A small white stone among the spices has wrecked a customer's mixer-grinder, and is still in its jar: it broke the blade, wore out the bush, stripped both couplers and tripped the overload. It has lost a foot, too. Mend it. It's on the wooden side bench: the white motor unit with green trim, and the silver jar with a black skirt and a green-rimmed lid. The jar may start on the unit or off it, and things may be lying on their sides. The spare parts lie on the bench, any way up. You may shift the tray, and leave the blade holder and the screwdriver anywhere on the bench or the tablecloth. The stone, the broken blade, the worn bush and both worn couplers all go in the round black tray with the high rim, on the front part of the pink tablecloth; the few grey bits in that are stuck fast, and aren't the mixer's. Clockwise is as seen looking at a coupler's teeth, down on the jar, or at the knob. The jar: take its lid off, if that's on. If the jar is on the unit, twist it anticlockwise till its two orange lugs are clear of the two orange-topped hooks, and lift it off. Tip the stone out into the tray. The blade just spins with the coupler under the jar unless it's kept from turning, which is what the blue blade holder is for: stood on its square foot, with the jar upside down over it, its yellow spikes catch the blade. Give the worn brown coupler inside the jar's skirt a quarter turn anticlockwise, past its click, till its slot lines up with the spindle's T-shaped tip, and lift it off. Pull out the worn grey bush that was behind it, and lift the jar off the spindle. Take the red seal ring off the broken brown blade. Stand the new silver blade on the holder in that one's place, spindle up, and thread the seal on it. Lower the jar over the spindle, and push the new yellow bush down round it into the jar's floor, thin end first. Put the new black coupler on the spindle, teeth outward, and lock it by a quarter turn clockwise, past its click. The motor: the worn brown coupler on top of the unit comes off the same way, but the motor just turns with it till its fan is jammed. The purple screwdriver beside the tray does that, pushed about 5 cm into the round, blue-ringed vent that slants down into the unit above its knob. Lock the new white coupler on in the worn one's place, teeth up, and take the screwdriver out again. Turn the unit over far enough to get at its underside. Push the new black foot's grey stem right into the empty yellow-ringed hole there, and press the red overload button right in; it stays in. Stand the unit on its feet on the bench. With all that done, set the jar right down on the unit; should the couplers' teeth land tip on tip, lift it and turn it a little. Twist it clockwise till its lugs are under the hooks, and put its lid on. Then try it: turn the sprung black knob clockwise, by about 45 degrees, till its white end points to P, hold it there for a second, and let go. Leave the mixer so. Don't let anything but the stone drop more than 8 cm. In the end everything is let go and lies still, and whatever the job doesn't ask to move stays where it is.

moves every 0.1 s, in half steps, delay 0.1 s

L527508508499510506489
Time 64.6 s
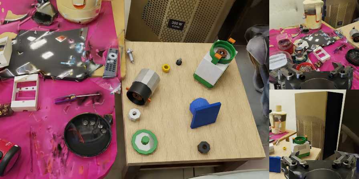C558 R659654340458526587590498544097e638671212 L402656318535559573590499457097e432626195

L557514515499518511489
L576520522497524512492e490466498
L550514512497516507500e491458496
L548516511497516507500
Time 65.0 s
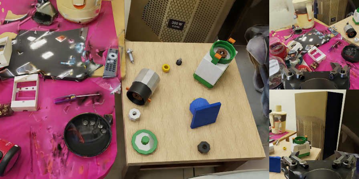C558 R659654340458526587590498544097e638671212 L414659322540563567584505446087e430623195

L557516515499518513500
L574518521499524513500
L552514511499516506500e490474507
L548514511499516506500e488472508
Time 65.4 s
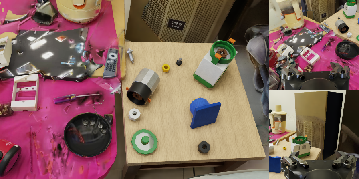C558 R659654340458526587590498544097e638671212 L424662325543566562577510437087e428619196

L558516513498520510500
L574516521499524513500
L550514512499516506500
L549514509499516506500
